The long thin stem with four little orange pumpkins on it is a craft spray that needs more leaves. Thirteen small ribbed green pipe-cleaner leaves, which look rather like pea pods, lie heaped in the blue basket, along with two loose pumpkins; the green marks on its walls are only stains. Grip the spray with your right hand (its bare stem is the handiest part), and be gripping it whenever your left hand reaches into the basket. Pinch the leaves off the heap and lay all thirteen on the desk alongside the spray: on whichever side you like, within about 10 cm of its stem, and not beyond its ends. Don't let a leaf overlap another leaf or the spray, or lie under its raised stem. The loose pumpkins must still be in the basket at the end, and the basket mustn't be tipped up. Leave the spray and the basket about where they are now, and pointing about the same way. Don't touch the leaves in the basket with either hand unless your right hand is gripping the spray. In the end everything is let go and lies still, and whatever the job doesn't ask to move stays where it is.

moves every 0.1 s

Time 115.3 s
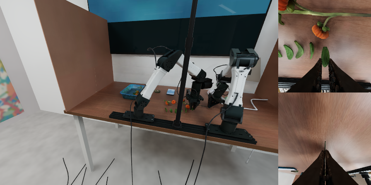C522 R636608446469595503485498401001 L595602431499600500599501485020

L496516501500500503510
L497513501500500503500
L497508501
L499503501
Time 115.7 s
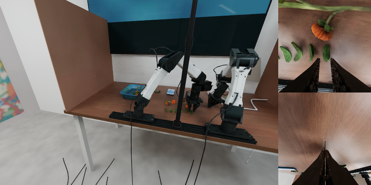C522 R636608446469595503485498401001 L594606431497600499599503485028

hold
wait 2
L500494501
L500489501
L501474502
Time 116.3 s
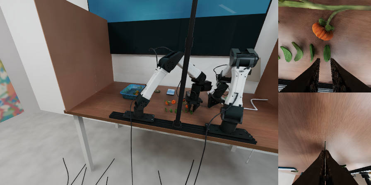C522 R636608446469595503485498401001 L593605430494600498599505485028

L502459503
L498442512501505495500
L491430520502509492500
L473438533502513491505
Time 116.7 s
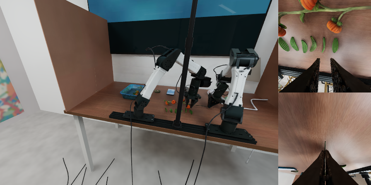C522 R636608446469595503485498401001 L587594432490599497597509479028

L460452545502514490505
L442472549502516494500
L435485546501518497500
L435489545501520497500
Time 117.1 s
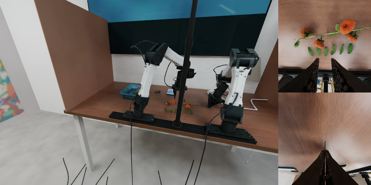C522 R636608446469595503485498401001 L568587446493600497595506469032

L436489546502521496500
L436488545502522496500
L436488545503523496500
L436489545503523496500
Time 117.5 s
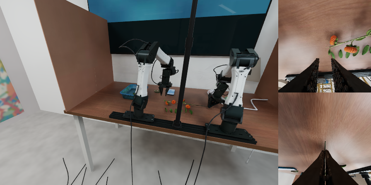C522 R636608446469595503485498401001 L546587461495600496589503455032

L435490544503524497500
L434490544503524497500
L434490543503525497500
L434490544504525498500
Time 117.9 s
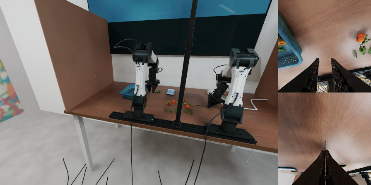C522 R636608446469595503485498401001 L523587474497600496581500441032

L436490548504525498500
L437491550504524499500
L437492549503524499500
L441496544503522499500
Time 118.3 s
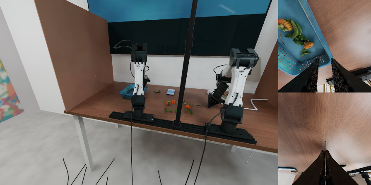C522 R636608446469595503485498401001 L501587489498600498569500428032

L446501540503521499500
L459512531503517499500
L469521525503514499500
L481523517503510499500
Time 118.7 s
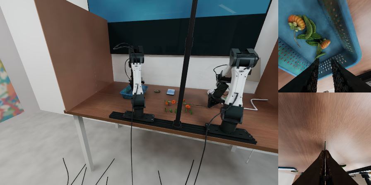C522 R636608446469595503485498401001 L489594497499600498557499418032

L488521512502506499500
L493516506502502499500
L495515500
L496509497
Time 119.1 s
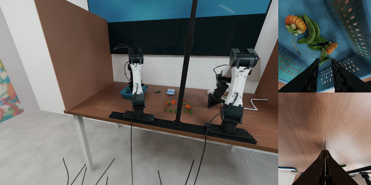C522 R636608446469595503485498401001 L487600499499600501553501415032

L495503498
L496500500
L495499500
L495499500
L496499500
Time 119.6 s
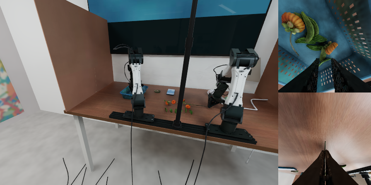C522 R636608446469595503485498401001 L487600499499600500554501416032

L497499501
hold
hold
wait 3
L499504501
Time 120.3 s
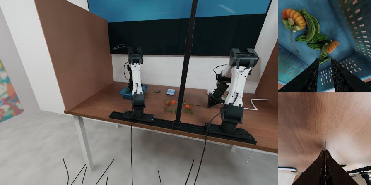C522 R636608446469595503485498401001 L486600499499600500555501416032

L497508502500499500500
L498513501
L499516498
L500516496
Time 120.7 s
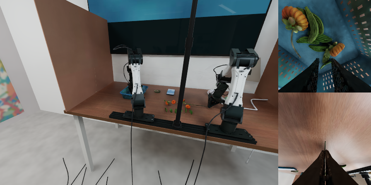C522 R636608446469595503485498401001 L485604500499600502555502417032

L501517495
L501515495
L501513495
L501508495
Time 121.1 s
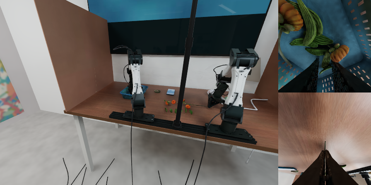C522 R636608446469595503485498401001 L485607500499600501555502417032

L501505496
L501504496
L500503497
L500503496
L500503496
L500503497499500500495
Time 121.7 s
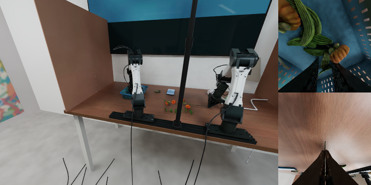C522 R636608446469595503485498401001 L485608499499600501555501417031

L500502498499500500495
L500502499500500500494
L500501500500500500494
L500500500500500500494
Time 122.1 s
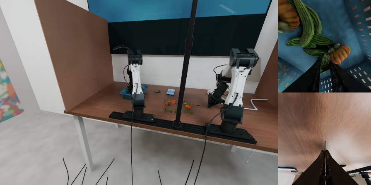C522 R636608446469595503485498401001 L485609499499600501555501417023

L501501499500500500494
L501497501499500500494
L501493503499500500495
L501485505500500500495
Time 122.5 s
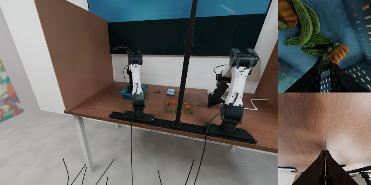C522 R636608446469595503485498401001 L485608498499600499555499417020

L501478509502500500507
L500466513504500501500
L500457514505500501500
L501448515506494501500
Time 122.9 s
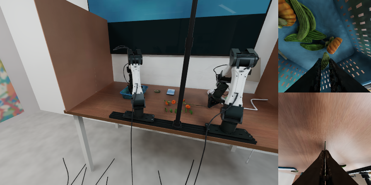C522 R636608446469595503485498401001 L485603496500600493555494417020

L501441516508489501500
L506438514510480502500
L511439512511473503500
L521450504510468502500
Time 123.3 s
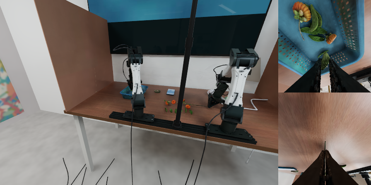C522 R636608446469595503485498401001 L485591497499600493570496429020

L530461499509466502500
L533470495507468501500
L532477489505470501500
L522483491504478500500
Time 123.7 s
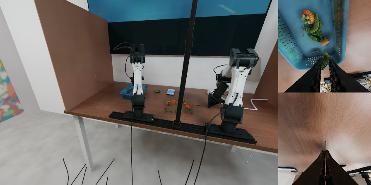C522 R636608446469595503485498401001 L494585495498600497587500451020

L513485496504486500500
L507486499504492500500
L506486500504496500500
L506486500504498500500
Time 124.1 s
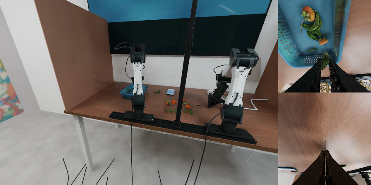C522 R636608446469595503485498401001 L495585495498600496591501459020

L506486501504499500500
L505488501504500500500
L503492501
L501496501
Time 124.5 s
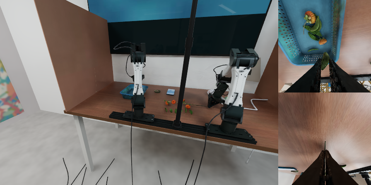C522 R636608446469595503485498401001 L496582495498600500591502459020

L501499500
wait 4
L513501496500498499500
L525501492500496499500
L545502485500492499500
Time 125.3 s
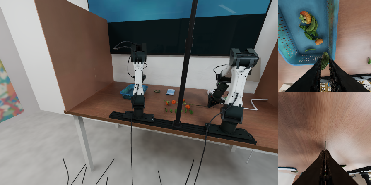C522 R636608446469595503485498401001 L501582492497600499591502460020

L558503481500489499500
L568504478500485499500
L572504478501481499500
L574505477500479499500
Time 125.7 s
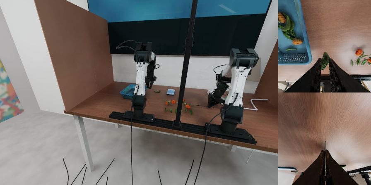C522 R636608446469595503485498401001 L525582485497600499594503466020

L574505476500477499500
L571510478500477499500
L568516482500477499500
L554532490500478500500
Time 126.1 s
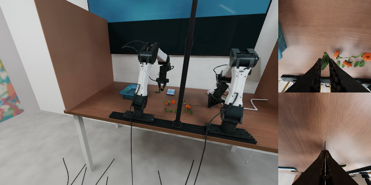C522 R636608446469595503485498401001 L549585476498600500598502480020

L541545495499480500500
L521550498498483501500
L505554496496486503500
L497549496496490504500
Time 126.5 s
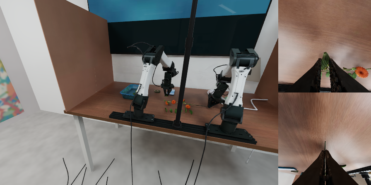C522 R636608446469595503485498401001 L558597476500600502600500495020

L496544496496494504500
L496534496496497504500
L496528497496499503500
L497521497497499503500
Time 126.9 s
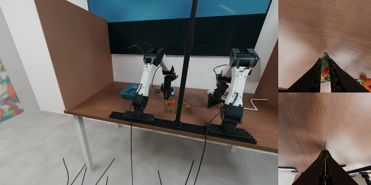C522 R636608446469595503485498401001 L557604475499600501600501498020

L497517498497500503500
L497516498497500503500
L497516498497500503500
L497516498498500502514
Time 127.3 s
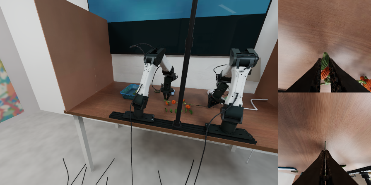C522 R636608446469595503485498401001 L557605475499600501600501498023

L497515498498500502510
L497512497498500503500
L498510499
L498509499
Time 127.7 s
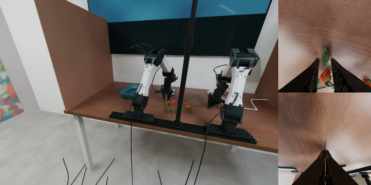C522 R636608446469595503485498401001 L557607475498600499600502498031

L499506500
L500502501
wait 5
L500493501
L500488502
